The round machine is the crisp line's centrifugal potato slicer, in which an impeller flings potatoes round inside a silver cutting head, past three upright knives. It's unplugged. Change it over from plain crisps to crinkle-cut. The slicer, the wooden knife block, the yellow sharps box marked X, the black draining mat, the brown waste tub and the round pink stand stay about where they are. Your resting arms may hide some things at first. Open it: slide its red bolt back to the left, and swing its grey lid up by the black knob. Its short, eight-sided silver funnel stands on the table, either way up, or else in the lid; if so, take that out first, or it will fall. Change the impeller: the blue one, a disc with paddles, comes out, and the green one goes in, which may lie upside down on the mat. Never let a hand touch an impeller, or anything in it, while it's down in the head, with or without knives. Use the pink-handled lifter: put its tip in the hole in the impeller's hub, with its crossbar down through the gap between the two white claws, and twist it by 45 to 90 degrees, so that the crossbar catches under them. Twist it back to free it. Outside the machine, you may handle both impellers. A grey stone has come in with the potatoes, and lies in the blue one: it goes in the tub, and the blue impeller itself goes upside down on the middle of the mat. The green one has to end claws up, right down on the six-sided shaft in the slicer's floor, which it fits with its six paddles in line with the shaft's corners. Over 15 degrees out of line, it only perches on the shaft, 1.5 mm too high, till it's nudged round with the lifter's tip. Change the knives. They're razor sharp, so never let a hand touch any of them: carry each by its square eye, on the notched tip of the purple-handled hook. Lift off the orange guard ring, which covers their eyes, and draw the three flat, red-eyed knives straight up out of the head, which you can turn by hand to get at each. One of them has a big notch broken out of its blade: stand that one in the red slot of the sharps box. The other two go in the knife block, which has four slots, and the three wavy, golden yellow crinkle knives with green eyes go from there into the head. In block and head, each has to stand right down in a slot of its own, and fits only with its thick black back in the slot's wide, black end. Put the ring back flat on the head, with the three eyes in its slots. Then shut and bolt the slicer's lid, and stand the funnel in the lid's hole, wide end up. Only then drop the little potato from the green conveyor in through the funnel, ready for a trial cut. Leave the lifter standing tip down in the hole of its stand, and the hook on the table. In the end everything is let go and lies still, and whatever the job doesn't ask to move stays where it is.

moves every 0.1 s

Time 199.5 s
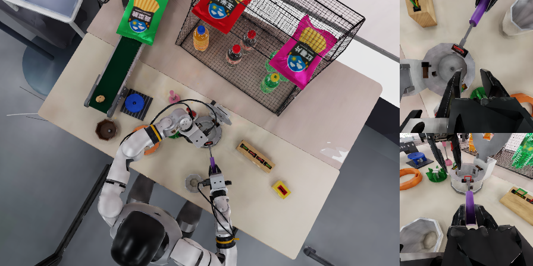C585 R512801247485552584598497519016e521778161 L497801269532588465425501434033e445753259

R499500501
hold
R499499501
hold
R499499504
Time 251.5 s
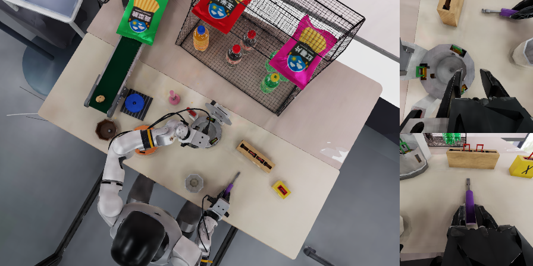C585 R527814221549551571583499444016e493779143 L502802267552583477459500409032e437754261

R498500500
hold
hold
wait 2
R500500500500500500523 L497495506501496495500
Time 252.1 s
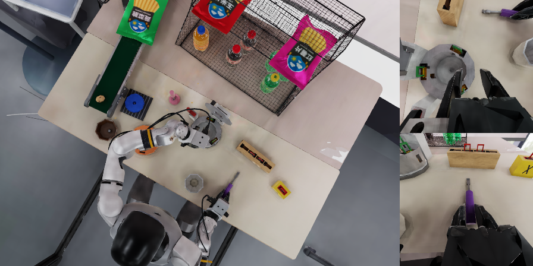C585 R527814221549551571583499444018e493778142 L502802267552582478460501408032e435754261

R500500500500500500523 L493490511501492491500
R496494495499500501518 L487482518502485483500
R493488489 L483476524502480477500
R493477489 L482472528503475474505
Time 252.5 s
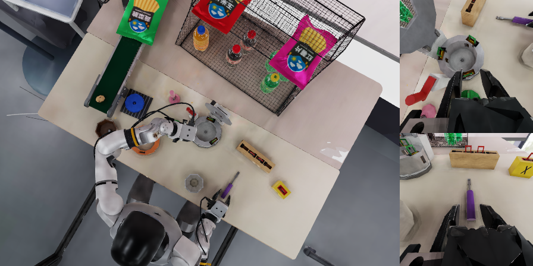C585 R525812219548552571583499445037e492776140 L495798276569572494481509402033e423756260

R496469491 L486472525503475474505
R498477496 L487474527503472476500
R499489498 L485477529503470477500
L484480528502468480500
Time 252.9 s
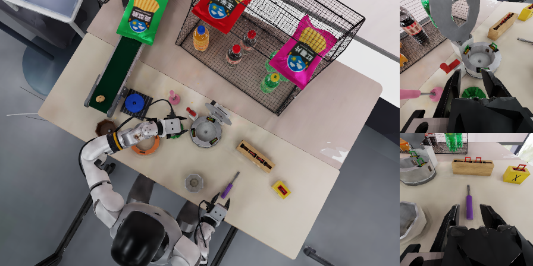C585 R524805218548551572584499445037e492773138 L488792286582552523519513403037e410761255

L483481529502467482500
R501501498 L483484528501466485500
R501501498 L480488529500464488500
Re507497499 L481492527499464490505
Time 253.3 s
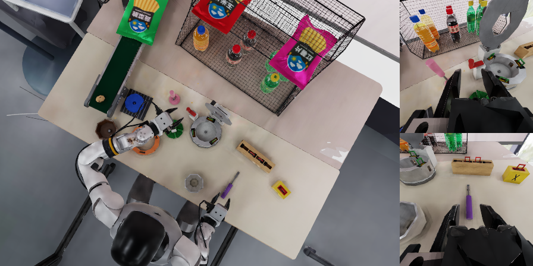C585 R524805217548551571583499445037e492773138 L482788296572539558559509420038e407766251

Re508497499 L480497526498464492505
L479503524498464494505
L477506524497463495500e521525494
L479508520497469497500e520521495
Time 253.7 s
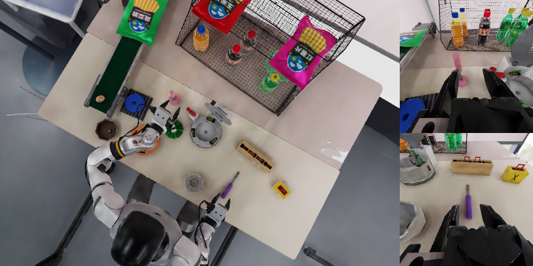C585 R524805217548551571583499445037e494772137 L476788305545536582587500452043e412772250

L482508515497476499500
L486505510500486501500
L494502504500494501500
L498500501
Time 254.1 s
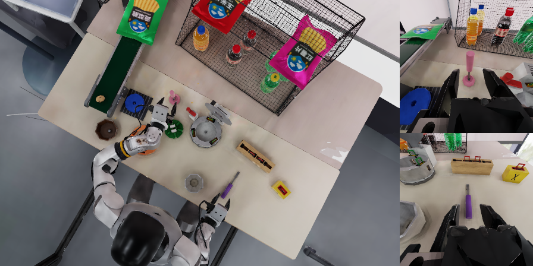C585 R524805217548552571583499445037e494772137 L472789309531537588594500467043e415775249

hold
L500502499
L500502498
hold
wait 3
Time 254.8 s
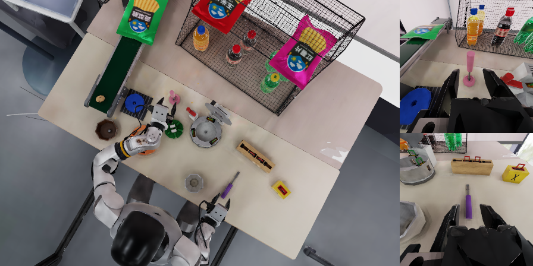C585 R524805217548552571583499445037e494772137 L472789308530537588594500467043e416775249

L503504507
L505506513
L504506514
L502504513
